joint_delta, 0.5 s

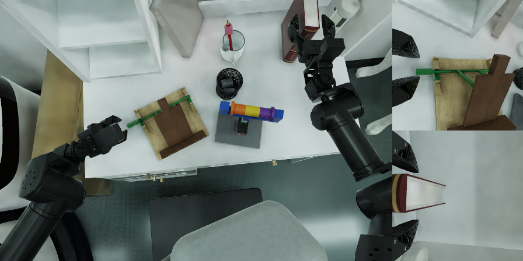R joints -29 -38 36 -72 -48 -9 -20, 706 -375 197, 99 -12 -10, -12 -99 -1, 80. L joints 7 59 -10 -127 -1 42 -42, 426 262 102, 45 -36 -81, -88 -34 -34, 30. Camera 201 41 1003, 20 -2 -98, -10 -99 0

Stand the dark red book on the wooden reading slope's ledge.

R499501502499500501500496 L500500500500500500500499
